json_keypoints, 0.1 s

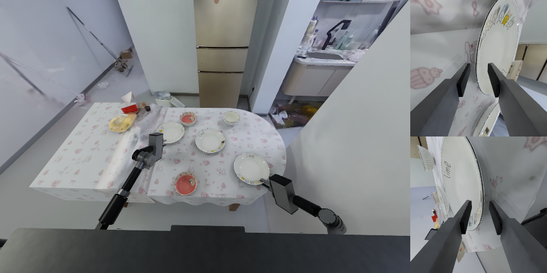R 425 -297 38, 65 37 -66, -57 -34 -75, 25. L 681 285 40, 73 -12 -67, 67 -10 74, 24. Base. Camera 144 2 775, 63 2 -78, 2 -100 -1
{"right": {"points": [346.8, -341.8, 117.0, 437.5, -289.4, 54.3, 412.0, -304.5, 20.8]}, "left": {"points": [593.6, 299.2, 120.4, 695.8, 282.3, 56.0, 666.5, 286.8, 23.3]}, "base": [0.0, 0.0, 0.000]}

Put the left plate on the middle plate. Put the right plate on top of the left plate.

{"right": {"points": [347.5, -341.2, 114.9, 437.8, -289.0, 51.6, 412.9, -303.8, 19.0]}, "left": {"points": [595.3, 299.4, 119.1, 697.6, 282.6, 54.7, 668.1, 287.3, 21.9]}}
